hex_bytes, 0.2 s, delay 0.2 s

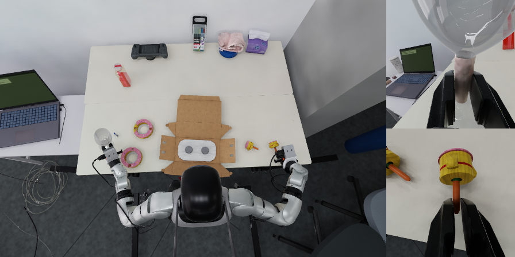R 418 961 184, -17 72 67, 97 1 23, 7. L -408 891 223, -49 -3 87, 84 26 48, 14. Camera 1016, 0 95 31, 100 0 0

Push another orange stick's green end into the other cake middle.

7D380182D800800800FFF75E71882F87977F6FAFFF
